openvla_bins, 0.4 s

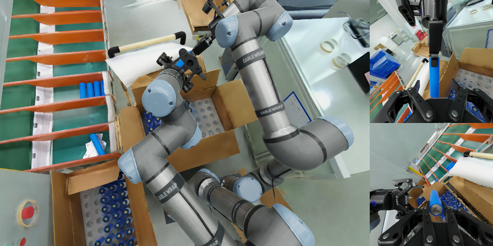R 18 -254 668, -74 53 41, 12 -50 86, 35. L -22 -207 657, 12 -50 86, 68 67 30, 88. Camera 1083, 11 -35 -93

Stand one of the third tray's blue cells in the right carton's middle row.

128 128 128 128 128 128 0 128 129 128 128 128 128 255
